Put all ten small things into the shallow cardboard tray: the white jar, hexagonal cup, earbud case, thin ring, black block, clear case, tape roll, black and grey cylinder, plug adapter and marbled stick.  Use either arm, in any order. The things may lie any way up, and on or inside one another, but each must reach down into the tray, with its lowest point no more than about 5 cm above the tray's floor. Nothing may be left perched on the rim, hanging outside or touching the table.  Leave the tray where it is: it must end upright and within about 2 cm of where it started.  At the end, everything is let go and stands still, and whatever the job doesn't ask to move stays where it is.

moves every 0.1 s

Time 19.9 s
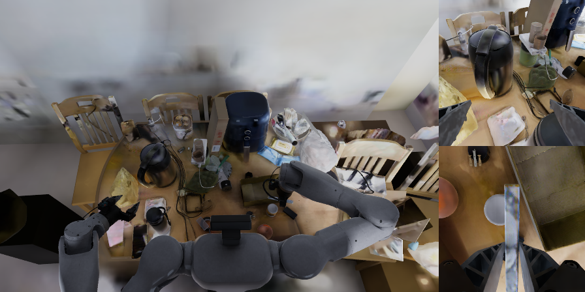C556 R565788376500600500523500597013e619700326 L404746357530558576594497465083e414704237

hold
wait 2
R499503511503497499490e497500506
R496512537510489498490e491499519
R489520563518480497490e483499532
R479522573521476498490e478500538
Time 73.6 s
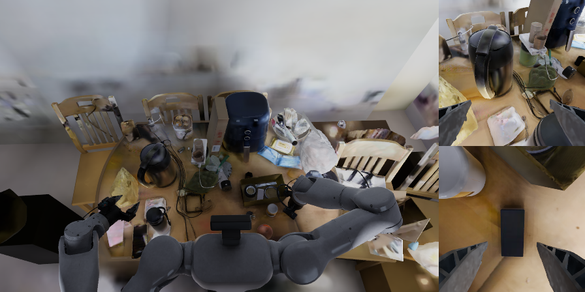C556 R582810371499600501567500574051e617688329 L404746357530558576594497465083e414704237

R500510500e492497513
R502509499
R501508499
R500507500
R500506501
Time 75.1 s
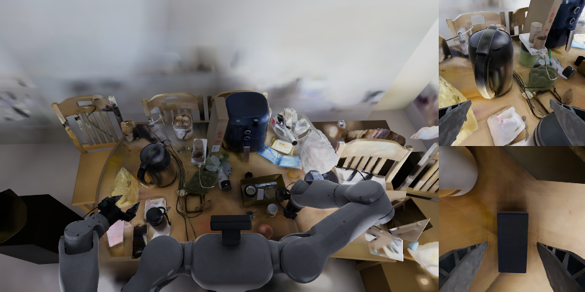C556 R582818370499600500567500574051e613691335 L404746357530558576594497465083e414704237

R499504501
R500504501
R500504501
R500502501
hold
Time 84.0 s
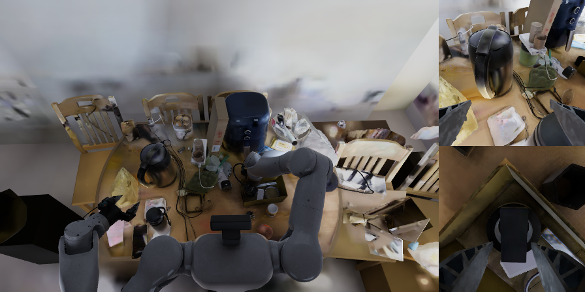C556 R534807398500600500560500580040e571682363 L404746357530558576594497465083e414704237

R497451491
R496455476
R495462464e508460478
R495469460e504465479
R498472466
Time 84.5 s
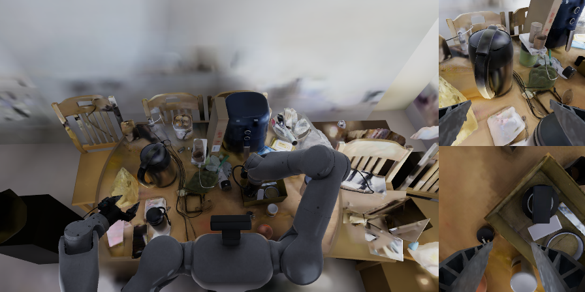C556 R533788383500600500560500580040e576666354 L404746357530558576594497465083e414704237

R499484481
R500494495
hold
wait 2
R501507497e503504502
R502524488503501503500e512516505
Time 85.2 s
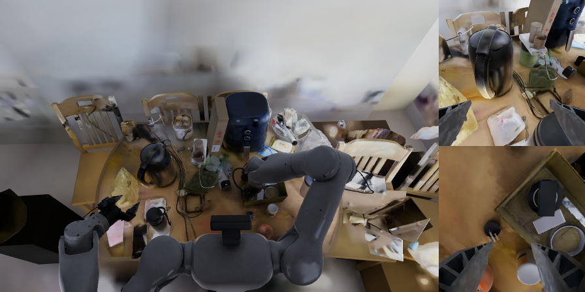C556 R533787380499600503560498580040e578664352 L404746357530558576594497465083e414704237

R501541474505502507500e522529508
R501546461504505509500e528537507
R500539458503507509500e526536504
R500525466501506506500e518526502
R500511481499503502500e508513501
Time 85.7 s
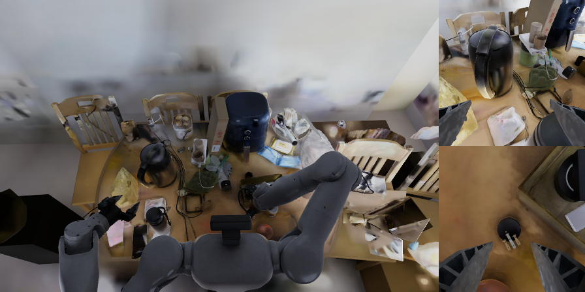C556 R533804367487598512567499575040e588677354 L404746357530558576594497465083e414704237

R499503494
hold
hold
hold
R498506500500501500519
R498512500500503500519
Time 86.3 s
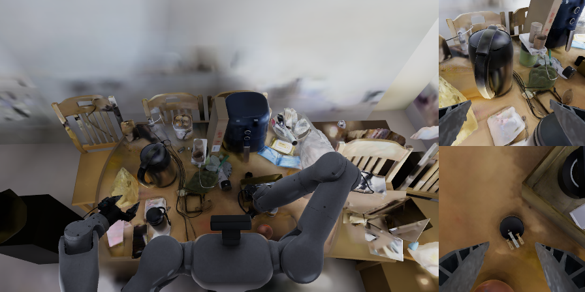C556 R533805366488598513568499573052e588679355 L404746357530558576594497465083e414704237

R498514500499504500511
R498513500499503500500
R497512501500503500500
R498510500
R498509500500501500500
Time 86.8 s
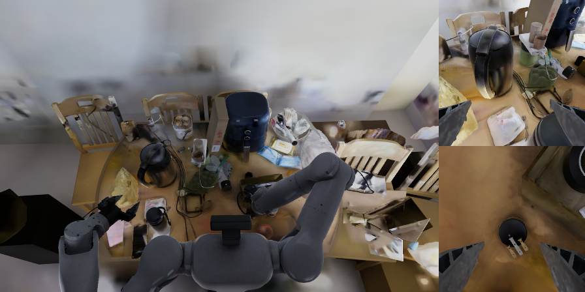C556 R532811366488599512572500569058e587684358 L404746357530558576594497465083e414704237

R498509501
R498508501
R499507501
R499506502500501500500
R498506502
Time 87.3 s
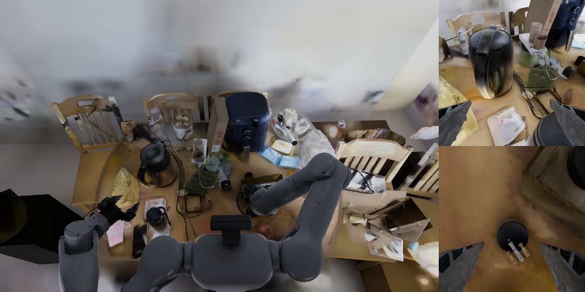C556 R532814367488599512573500569058e585687359 L404746357530558576594497465083e414704237

R498506501
R499505501
R499504501
R499504501
R498504501
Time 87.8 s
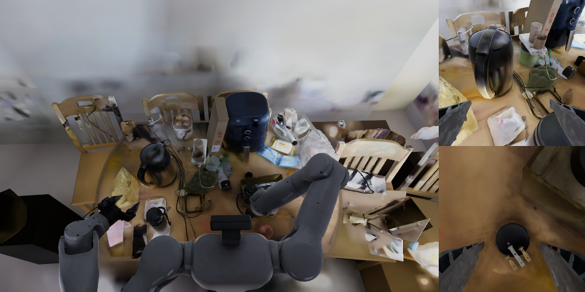C556 R532817367489599512573500568058e584689360 L404746357530558576594497465083e414704237

R498504501
R498504502
R499504501
R499504501500501501500
R499504501
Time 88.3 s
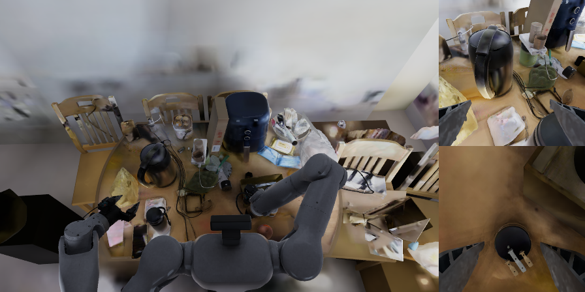C556 R531819367488599512574500568058e584691361 L404746357530558576594497465083e414704237

R499504501
R499503501
R498503501
R498502501
hold
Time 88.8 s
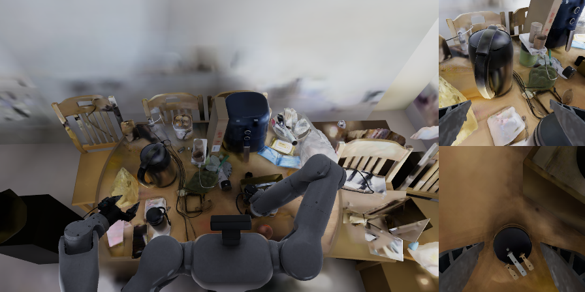C556 R531820367488599512574501567058e584692361 L404746357530558576594497465083e414704237

hold
hold
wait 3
R500500500500500500460
R500500500500500500460
R500500500500500500460
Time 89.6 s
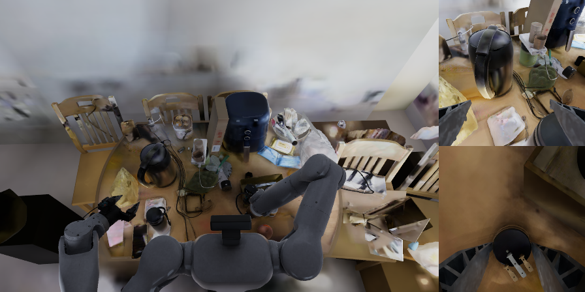C556 R531820367488598512574501568039e584691361 L404746357530558576594497465083e414704237

R500500500500500500462
R500500500500500500462
R500500500500500500462
R502489499
R503478498
R505464497
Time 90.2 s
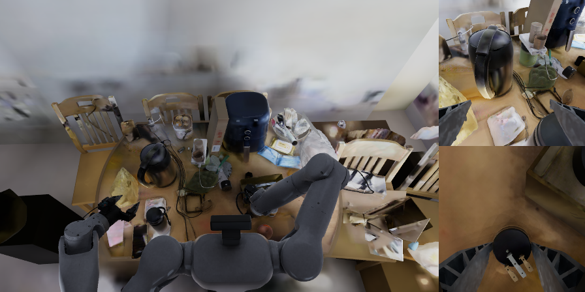C556 R531814366488599512573501568039e586687359 L404746357530558576594497465083e414704237

R507456497
R512457509
R518462520
R520470526
R519475527
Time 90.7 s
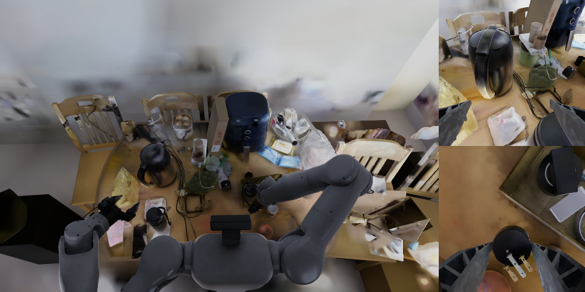C556 R538797371488599511573501568039e594674349 L404746357530558576594497465083e414704237

R512486518
R505494508
R502499500
hold
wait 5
R502501505e499501501
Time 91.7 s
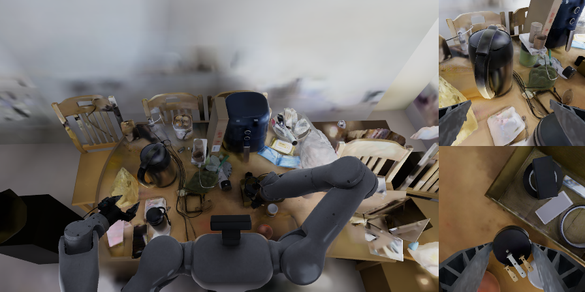C556 R540794375488598512574501568039e595672347 L404746357530558576594497465082e414704237

R506503519501501500490e499503503
R514506537501502500490e499507505
R522507547501503500490e499509506
R530506553501504500490e499510506
R535506552500504499490e499511507
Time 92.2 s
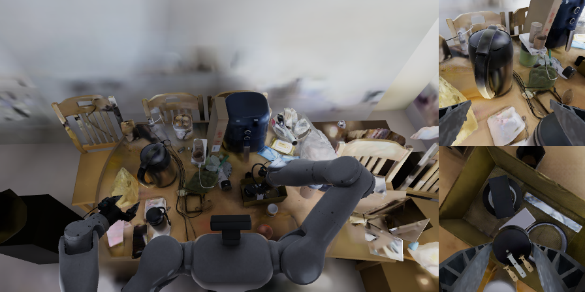C556 R549796395487598513576501565039e595675348 L404746357530558576594497465082e414704237

R537505546500504498490e499511506
R531503535500504499490e499509505
R520501522e499505503
R509501508e499502501
R502501501
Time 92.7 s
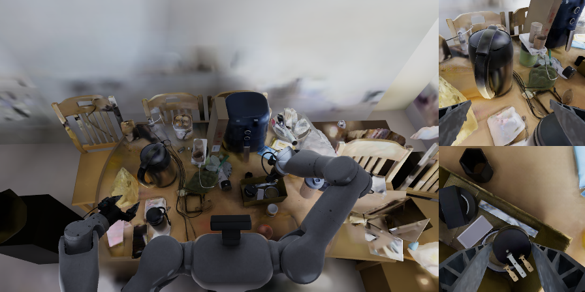C556 R560797407489598514579500562039e595678350 L404746357530558576594497465082e414704237

hold
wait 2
R500507500
R500513500
R499516500
R499515500501500499490
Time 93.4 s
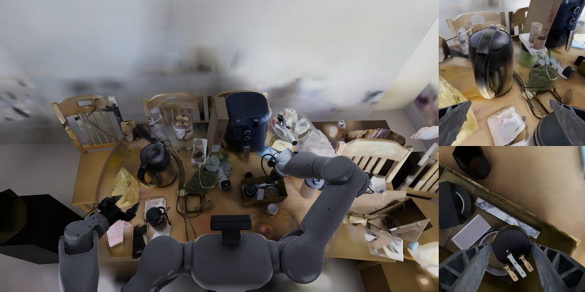C556 R560801407490598514579500562039e594680352 L404746357530558576594497465082e414704237

R498513501
R498511500
R498510501
R499509501
R498508501
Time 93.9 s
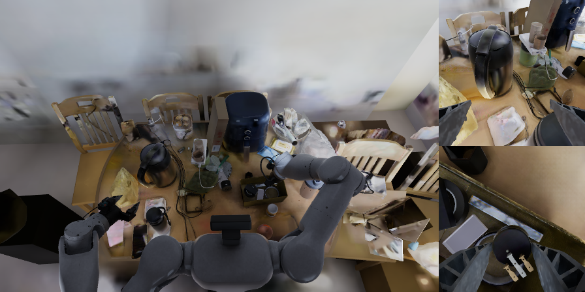C556 R560807407490598514579499562039e593684354 L404746357530558576594497465082e414704237

R499507501
R499507501
R499506501
R498506501
R498505502
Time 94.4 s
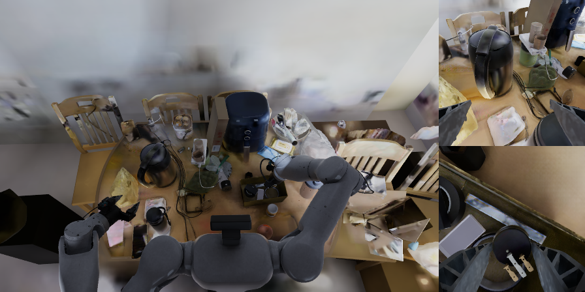C556 R560810406490599514579499562039e592686355 L404746357530558576594497465082e414704237

R499504502
R499504502
R498503501
R498503501
R498503501
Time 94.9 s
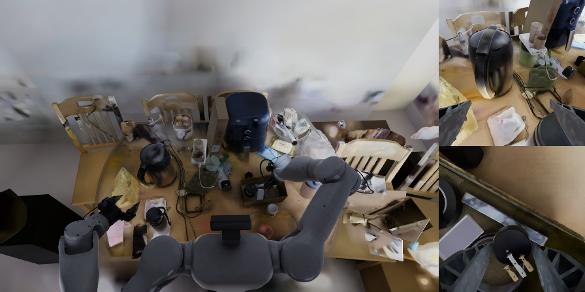C556 R560812406490599514579499562039e592687355 L404746357530558576594497465082e414704237

R498504501
R498504502
R499503502
R499503502
R498503501
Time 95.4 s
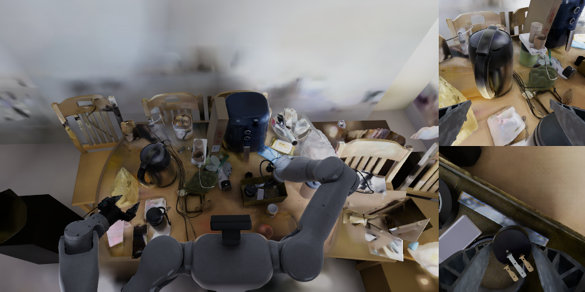C556 R560814407490599514579499561039e592688356 L404746357530558576594497465082e414704237

R498503501
R498503501
R499501502
R499500502
R498500502
R498500501
R498499501
R498499501
R498499501
R499499501
R499499501
R498499501
R498499501
R499499502
R499499502
R499499502
R499499501
R499499501
R499499501
R499499501
R499499501
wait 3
R500500501500500500514
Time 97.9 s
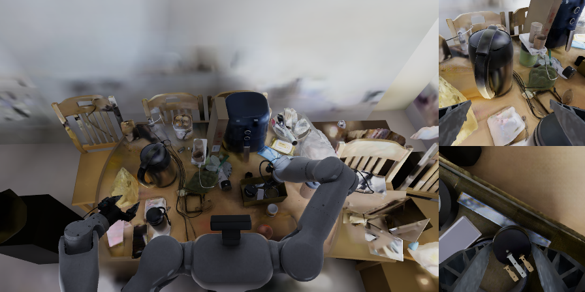C556 R560815407490598514579499562039e591689356 L404746357530558576594497465082e414704237

R500500500500500500510
R500500500500500500508
hold
hold
hold
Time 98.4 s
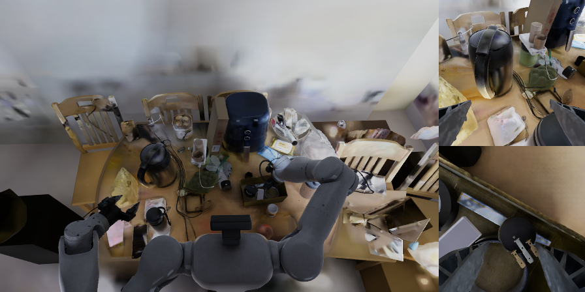C556 R560815407490598514579499562048e592688356 L404746357530558576594497465082e414704237

R500489500
R500477500
R500463501
R501456499
R500458486
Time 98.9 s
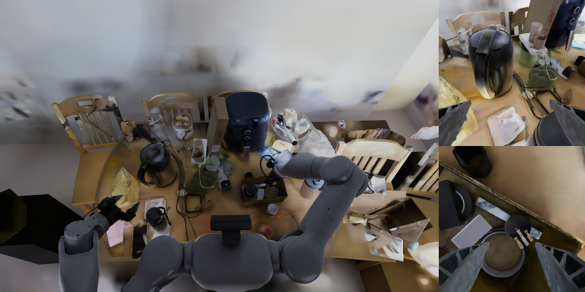C556 R560800405490598514578499562048e595680351 L404746357530558576594497465082e414704237

R499465472
R498473466
R498476470
R499487483
R500495495
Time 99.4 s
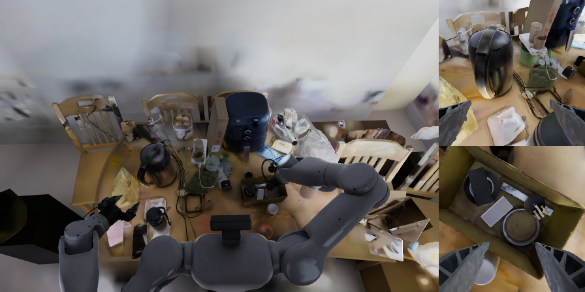C556 R559789394490598515578499562048e602671340 L404746357530558576594497465082e414704237

R502500499
R501501498
R501501498
R501501498
R501501499
R501501499
R501501499
R501501499
R501501499
R501501499
hold
R503503497e500499500
R508509491502497499500e501498497
R511515482505494500500e502495494
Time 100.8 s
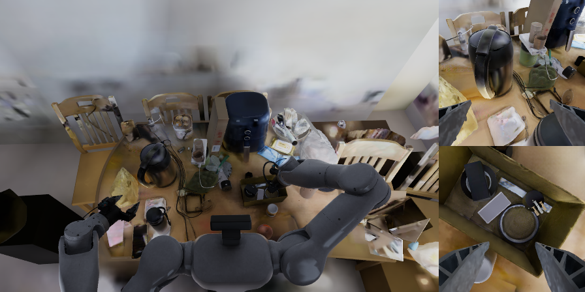C556 R561791391490598517577497564048e602671339 L404746357530558576594497465082e414704237

R511518471505492502500e504494491
R509517462504491504500e505493489
R502513458504492506500e505493488
R496508457503493507500e504494489
R493504463502494507500e504495491
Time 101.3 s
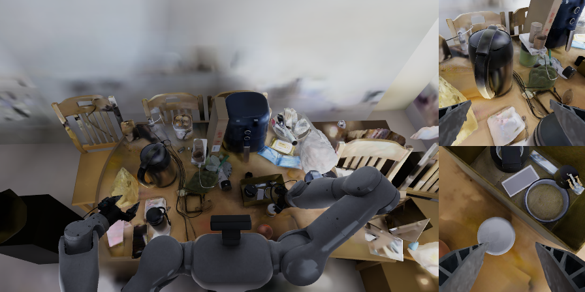C556 R563798373478595523567498574048e604668335 L404746357530558576594497465082e414704237

R494501476501496505500e502497494
R497500490e501499497
R498499498
hold
hold
hold
